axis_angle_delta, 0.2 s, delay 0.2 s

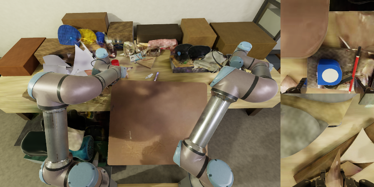R 740 -658 81, 10 0 -99, 0 -100 0, 29. L 771 290 87, 30 -1 -95, 1 100 0, 88. Camera -108 36 922, 63 1 -78, -1 -100 -2

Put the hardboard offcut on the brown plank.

right position: 0.0 -0.1 -0.8; rotation: 0.66 0.40 -0.64 0.3; gripper: 0.0
left position: 0.0 0.0 0.0
